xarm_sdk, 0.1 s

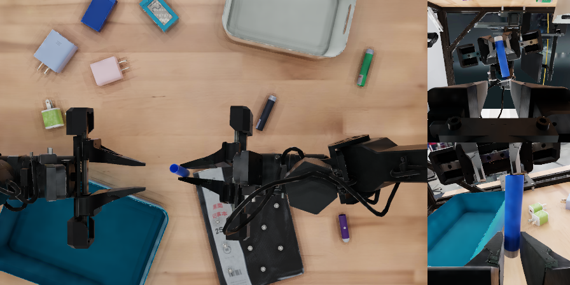R -70 27 135, 1 98 -20, 98 -5 -20, 14. L -70 96 177, -1 -100 -2, 100 -1 0, 29. Camera 4 -3 858, -4 -1 -100, -1 -100 1
right.set_servo_cartesian([-69.5, 26.9, 135.1, -135.0, -73.2, 43.2])
right.set_gripper_position(144)
left.set_servo_cartesian([-70.2, 95.6, 177.4, -179.1, 88.7, 90.2])
left.set_gripper_position(305)

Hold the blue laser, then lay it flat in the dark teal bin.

right.set_servo_cartesian([-70.5, 36.1, 137.6, -136.0, -77.5, 44.7])
right.set_gripper_position(0)
left.set_servo_cartesian([-70.2, 95.6, 177.5, -177.7, 88.6, 91.5])
left.set_gripper_position(301)
